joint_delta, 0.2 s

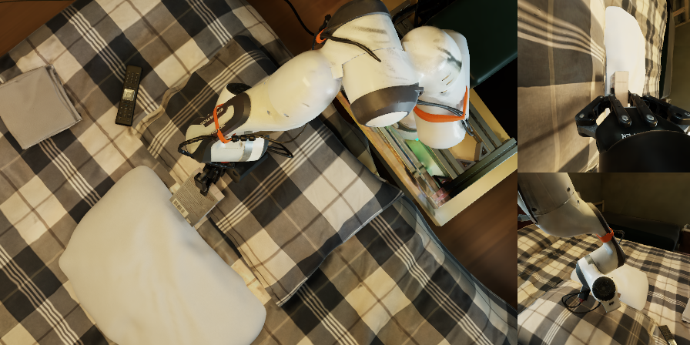R joints -38 25 17 -130 95 153 -38, 550 -144 154, 58 36 -73, 75 11 65, 28. Camera 484 -16 1593, -5 -6 -100, -82 58 1

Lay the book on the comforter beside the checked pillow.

R489363497426405458618472
